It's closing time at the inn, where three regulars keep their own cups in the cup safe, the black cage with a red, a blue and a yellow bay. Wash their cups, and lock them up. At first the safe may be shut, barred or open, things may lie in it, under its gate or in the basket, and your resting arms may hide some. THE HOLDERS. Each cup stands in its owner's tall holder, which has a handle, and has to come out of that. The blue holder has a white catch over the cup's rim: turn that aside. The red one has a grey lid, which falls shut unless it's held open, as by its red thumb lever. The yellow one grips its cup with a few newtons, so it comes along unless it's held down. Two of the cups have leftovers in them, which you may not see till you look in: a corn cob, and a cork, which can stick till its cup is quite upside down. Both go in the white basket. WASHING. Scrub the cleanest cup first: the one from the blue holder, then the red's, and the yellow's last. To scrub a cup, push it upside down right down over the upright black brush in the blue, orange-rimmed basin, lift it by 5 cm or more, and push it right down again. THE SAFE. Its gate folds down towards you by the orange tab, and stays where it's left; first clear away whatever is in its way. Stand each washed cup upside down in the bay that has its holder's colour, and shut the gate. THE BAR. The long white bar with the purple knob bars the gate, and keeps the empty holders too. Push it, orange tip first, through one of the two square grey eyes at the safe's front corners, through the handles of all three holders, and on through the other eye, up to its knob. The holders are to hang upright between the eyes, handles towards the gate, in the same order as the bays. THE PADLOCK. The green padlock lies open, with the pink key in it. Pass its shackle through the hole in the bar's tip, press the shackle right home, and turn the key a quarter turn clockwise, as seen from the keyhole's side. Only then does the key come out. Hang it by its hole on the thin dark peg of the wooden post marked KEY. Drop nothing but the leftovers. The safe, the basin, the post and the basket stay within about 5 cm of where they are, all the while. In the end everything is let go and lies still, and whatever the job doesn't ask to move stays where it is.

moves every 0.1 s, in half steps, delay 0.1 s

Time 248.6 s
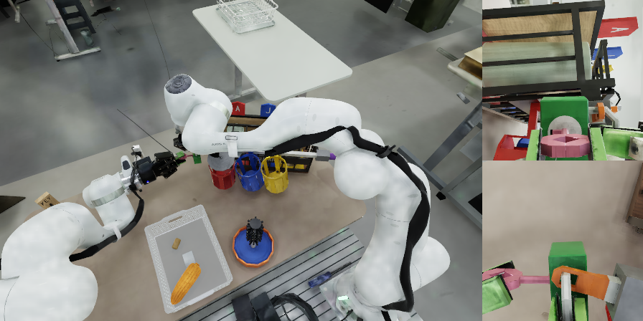C553 R460691405497599517598500519007e571623344 L448698405586499551501400496032e405635271

L490500494
L491500492
R496496502 L493506492
R496496502 L494512490
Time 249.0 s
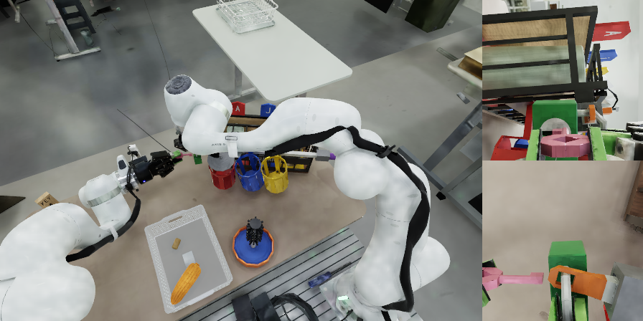C553 R460692404498599516598499519007e571623344 L445696405586498552500400496032e404635271

R499498502 L494512490
R499498502 L496510491
L494510490
L494510490
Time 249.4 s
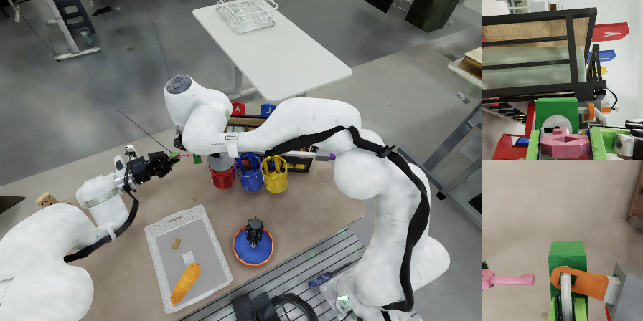C553 R460691405497599517598500519007e571623344 L443696405586498552500400496032e404635271

L494510490
L501510491
L505510491
L507510492
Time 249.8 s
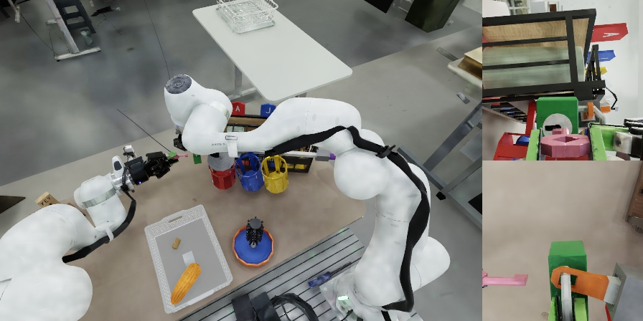C553 R460691405497599517598500519007e571623344 L442697404586499551501400496032e403635270

L500508496
L499504497
hold
hold
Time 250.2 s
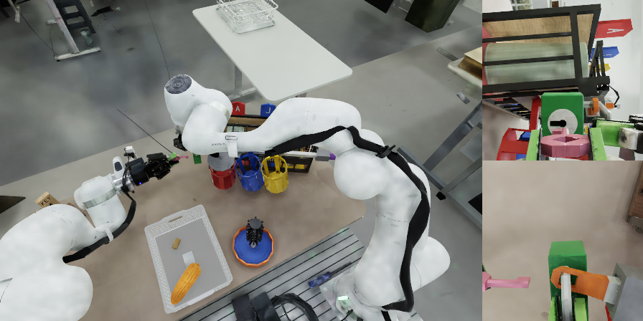C553 R460691405497599517598500519007e571623344 L442698403586499551501400496032e403635270

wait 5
R500500500500500500524 L492500498
R500500500500500500524 L481500496
R500500500500500500523 L461500487497498505490
R499502495498500499514 L449500477494494510490
